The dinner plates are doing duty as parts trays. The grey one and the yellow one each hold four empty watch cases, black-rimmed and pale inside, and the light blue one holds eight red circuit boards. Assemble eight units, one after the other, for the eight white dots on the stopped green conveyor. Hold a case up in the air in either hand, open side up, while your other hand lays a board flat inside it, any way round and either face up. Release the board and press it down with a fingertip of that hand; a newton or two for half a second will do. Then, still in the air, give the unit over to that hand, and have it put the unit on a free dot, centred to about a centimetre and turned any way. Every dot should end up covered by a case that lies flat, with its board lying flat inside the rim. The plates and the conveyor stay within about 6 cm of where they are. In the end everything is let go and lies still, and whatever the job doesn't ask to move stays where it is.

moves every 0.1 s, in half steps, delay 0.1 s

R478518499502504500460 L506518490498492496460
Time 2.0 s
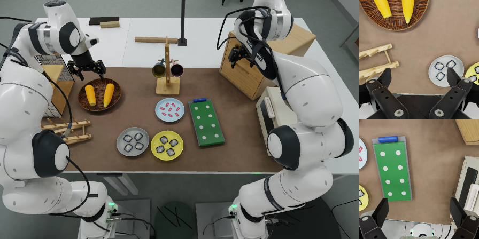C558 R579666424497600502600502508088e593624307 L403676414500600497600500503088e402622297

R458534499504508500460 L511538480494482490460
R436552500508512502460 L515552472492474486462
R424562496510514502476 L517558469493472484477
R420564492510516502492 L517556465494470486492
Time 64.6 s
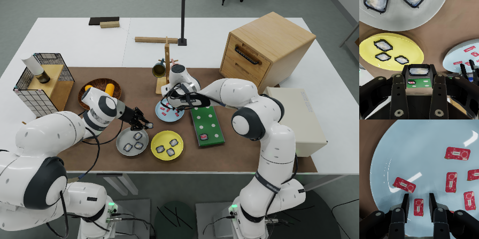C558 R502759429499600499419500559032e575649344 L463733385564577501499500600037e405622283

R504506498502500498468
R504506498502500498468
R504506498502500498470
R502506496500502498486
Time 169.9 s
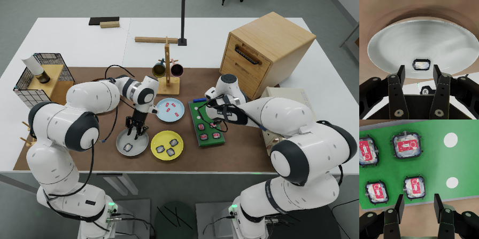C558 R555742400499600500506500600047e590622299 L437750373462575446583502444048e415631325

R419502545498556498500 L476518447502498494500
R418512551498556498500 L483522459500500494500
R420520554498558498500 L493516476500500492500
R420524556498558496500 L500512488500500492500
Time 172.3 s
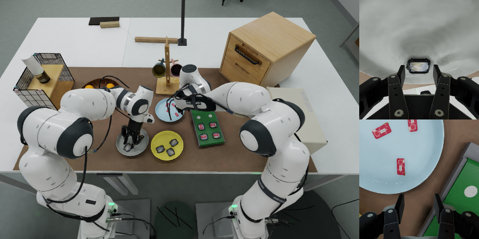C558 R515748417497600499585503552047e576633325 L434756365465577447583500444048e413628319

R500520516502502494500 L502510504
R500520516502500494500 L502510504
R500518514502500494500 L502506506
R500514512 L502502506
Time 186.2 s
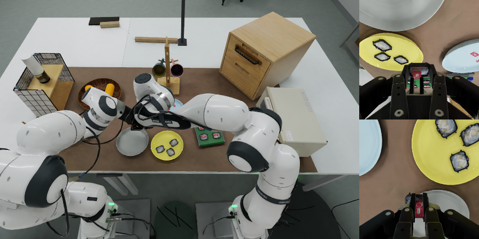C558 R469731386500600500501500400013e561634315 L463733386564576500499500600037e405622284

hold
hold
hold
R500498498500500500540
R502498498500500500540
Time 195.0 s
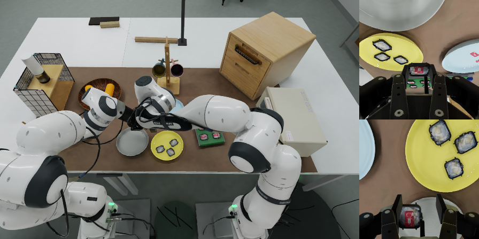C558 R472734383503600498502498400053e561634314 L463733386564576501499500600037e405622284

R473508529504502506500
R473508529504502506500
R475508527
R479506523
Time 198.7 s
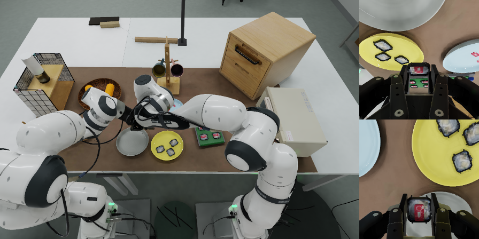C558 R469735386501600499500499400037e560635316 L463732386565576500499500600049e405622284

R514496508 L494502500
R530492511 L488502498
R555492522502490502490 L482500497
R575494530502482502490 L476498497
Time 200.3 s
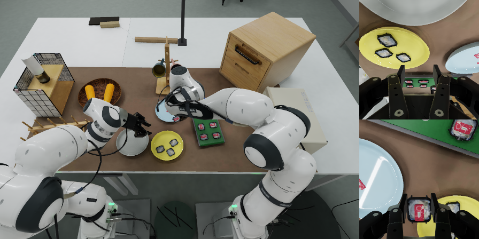C558 R508737401501600498548498412037e575628313 L468734379564576510485499599048e405623273

R504494510504362502490 L573528456498464500500
R496494508504348502490 L575530454498464500500
R521498521504378500490 L569530456498466500500
R551500536504410500490 L563530460496470502500
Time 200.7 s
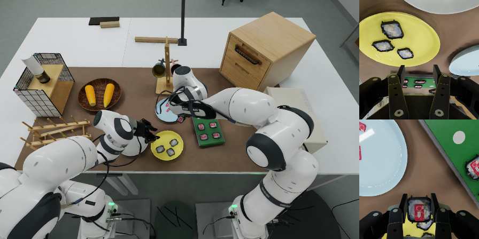C558 R510738402500600498594499466037e577628313 L479738373561576522468498595048e406624270

R567502544504438500490 L553528468496474502500
R576506550504450500490 L549532474494476502500
R580508551504454500490 L551532478494478500500
R575510548506458498490 L553530480494480500500
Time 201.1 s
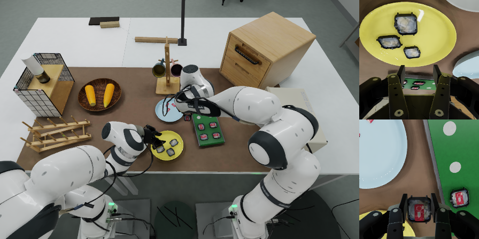C558 R519739406500600497600500492037e579628313 L484740369558576529458498591048e407624269

R573518548506464498490 L553530484494482500500
R567522544506470498490 L548528485496486500500
R561524542504474498490 L542528489496488500500
R543518535504480498490 L534524493496492500500
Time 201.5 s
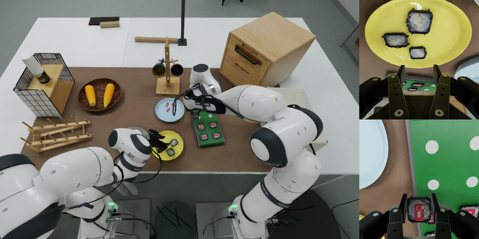C558 R531742411499600498600501508037e581627314 L489743366556576534450498586048e410624272

R525524531504486498490 L530522495496494500500
R511528526504492498490 L528520499496494500500
R503534524504494498490 L526518499496494500500
R503534524 L524518497
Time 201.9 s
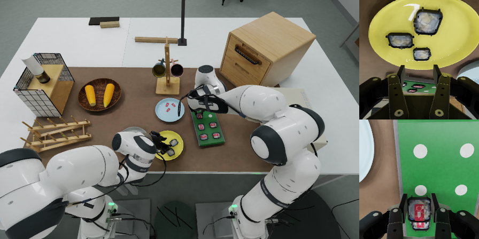C558 R535745413499600498599501514037e582628315 L491745365555576535447499585048e412623275

R501524524 L522516499
R501520524 L520516499
R501518524 L520516499
R501518524 L520516497
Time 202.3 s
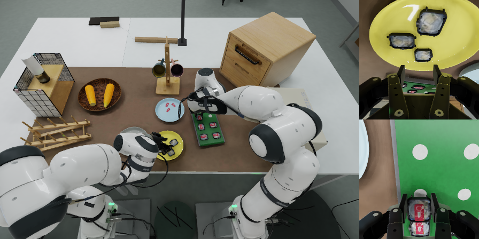C558 R536749413499600498599501514037e581628317 L492746365555576536446499584048e413623277

R501516524 L520516497
R501516524 L520516497
R499516524 L518518499
R499514524 L518516499
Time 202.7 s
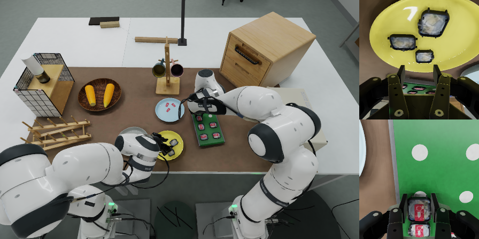C558 R536751413499600498599501514037e581629317 L493747364555576536446499584048e414623278

R499510524 L516512498
R499506524 L516510498
R501504524 L516508498
R501502524 L516508498
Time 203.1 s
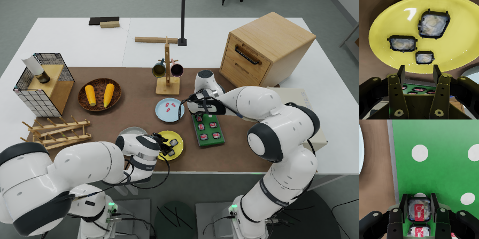C558 R536752413499600498599501515037e580629318 L493748364554576536446499584048e415623279

R499502522 L514508498
R497502518 L510506498
R496500514 L504504500
R496500508
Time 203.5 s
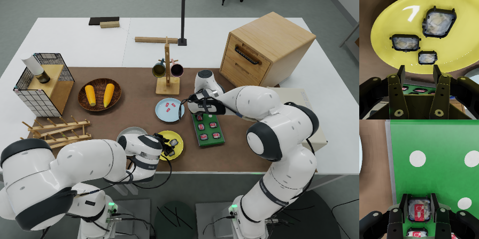C558 R536753415500600500599500516037e580630319 L495749364554577535446500584048e416623282

R496500504
hold
hold
R500498496
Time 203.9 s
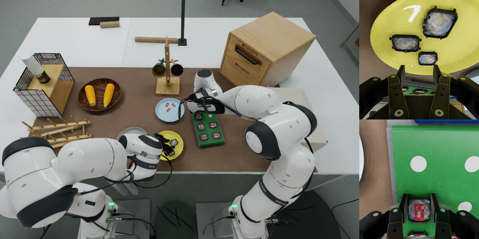C558 R536753416500600500599500516037e580630320 L495749364554577534446501584048e416623283

R500498496
R500498496
R502498496
R502498496
R502498496
R502498496
R502498496
R502498496
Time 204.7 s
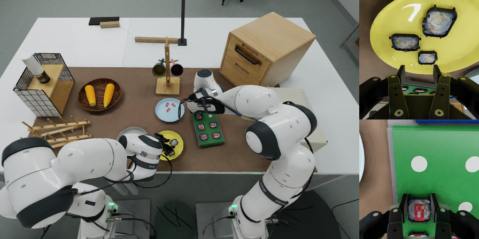C558 R536753416500600500599500516037e580630320 L495748364554577535446500584048e416623282

R500498496
R500498496 L498502496
R500498498 L498502496
hold
hold
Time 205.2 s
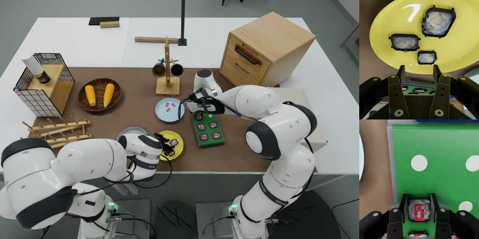C558 R536753416500600500599500516037e580630320 L495749364554577535446500584048e416623282

hold
hold
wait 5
R500500498500500500514
R500500498500500500510
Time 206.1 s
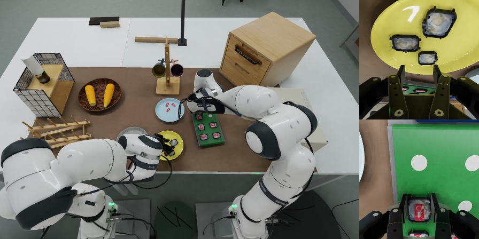C558 R536753416500600500599500516037e580630320 L495749364554577535446500584048e416623282

R500500498500500500510
hold
R500488498
R500478498
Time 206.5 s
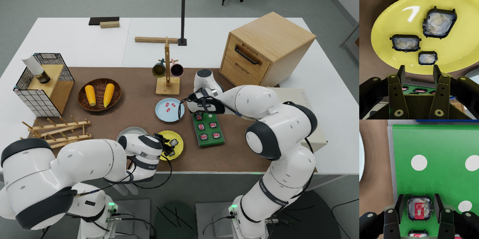C558 R536753416500600500599500516047e580630320 L495749364554577535446500584048e416623282

R492460502502492500500
R482446505504482500500
R462448511508468500500
R448454514510458500500
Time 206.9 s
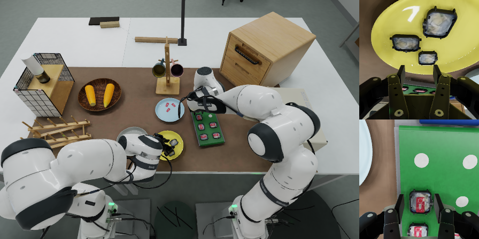C558 R534746416500600502598500522047e581629317 L495749364554577535446500584048e416623282

R435470516510452498500
R429484520510450498500
R425494524512448496500
R421504528514448496500
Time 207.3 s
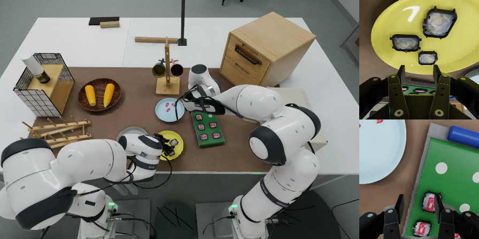C558 R526741416500600506591498542047e580628316 L495749364554577535446500584048e416623282

R417512533514446496500
R415518537514446498500
R435520534510414494500 L504506512
R457518531508384488500 L507510524
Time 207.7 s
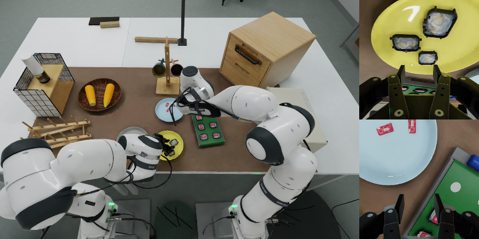C558 R516741418500599512576493565047e578629317 L495749364554577535446500584048e416623282

R475516527504360484500 L511516534
R485512526504356484500 L515522542
R487510524504390488500 L519522537
R487510524504386488500 L519524531
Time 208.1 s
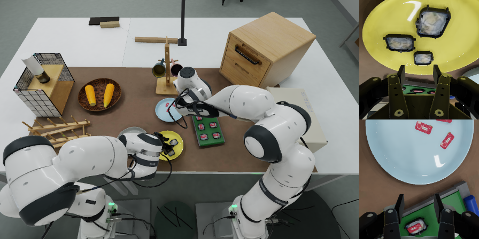C558 R514741419500599512521488597047e577630319 L494749367554576536445500584048e416623285

R485510522504374486500 L519526527
R461514525506386488500 L515522518
R441516530510408492500 L513516516
R421522534512428494500 L512510512
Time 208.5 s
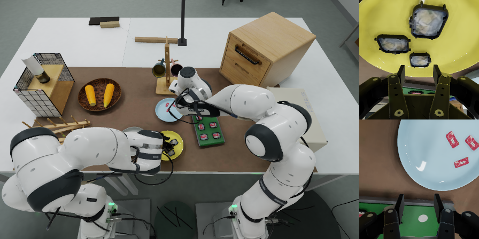C558 R513741419501599514464488593047e578631320 L495752369555576535446500584048e418623291

R411526535514440496500 L510506510
R409530537514444496500 L510504508
R411530539514448496500 L508504508
R429526534510462498500 L506506508
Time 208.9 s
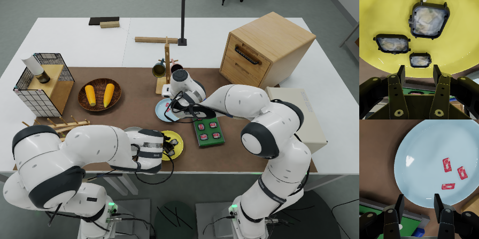C558 R504743421500598520437485576047e575633324 L496752370555576535446501584048e418623293

R435526532510466498500 L504512508
R439524530508468498500 L502516506
R439524528508468498500 L500516504
R445522524506474500500 L500514502
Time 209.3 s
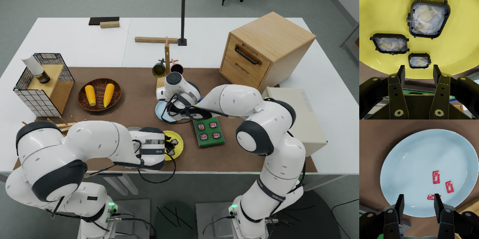C558 R497745423500597523424485564047e572636327 L497754371554576535446500584048e418624297

R451522524506480502500 L500512500
R455522523506484502500 L500510498
R457522521506486502500 L498508498
R457522519504486502500 L498508500
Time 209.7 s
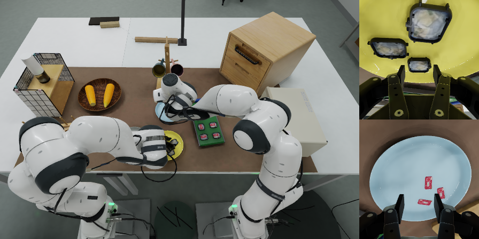C558 R493746424500597526419485556047e571638329 L497756371554576534446501584048e418624301

R463520517504490504500 L496506502
R465522519502492504500 L496506502
R465524519502494504500 L496508504
R467522517502496504500 L496506504
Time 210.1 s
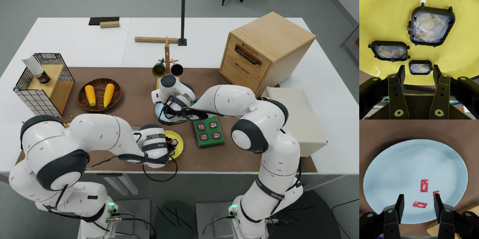C558 R491747425499596526417485553047e569639330 L497757370555577534446501584048e418625303

R472520515502496504500 L496504504
R474518513502496504500 L496500504
R478514513 L494498504
R478514513 L494498502
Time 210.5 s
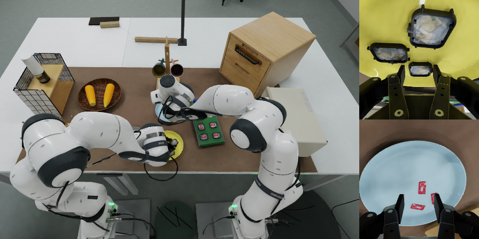C558 R490748425499596526416485553047e569640331 L498758370555577534446501584048e418625304

R478514511 L494498502
R482514511 L494498502
R488510510 L496498500
R494506508
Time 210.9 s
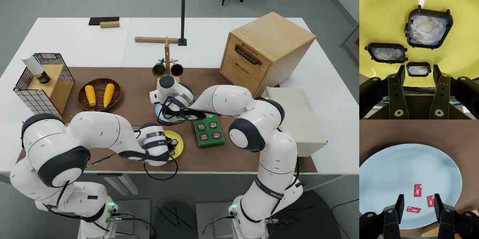C558 R487749426498596527416484552047e568641332 L497758371554577534445501584048e418625304

R500500506 L500498496
R502496502 L500498496
R502496498
R502496498 L498498500
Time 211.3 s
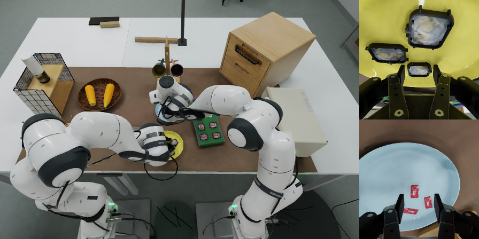C558 R487750427497596527416483551047e567642333 L497758371554577534446501584048e418625304

R504498496 L496498500
R504498496 L496498500
R504498496
R504498496
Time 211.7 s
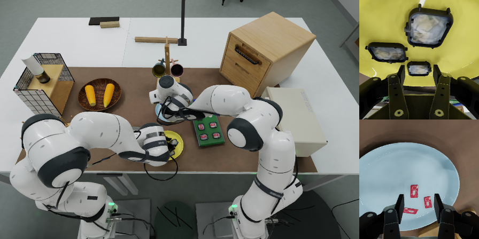C558 R487750427497596527416483551047e567642333 L497757371554577535446500584048e418625304

R504498496
R504498496
R504498496
R504498496
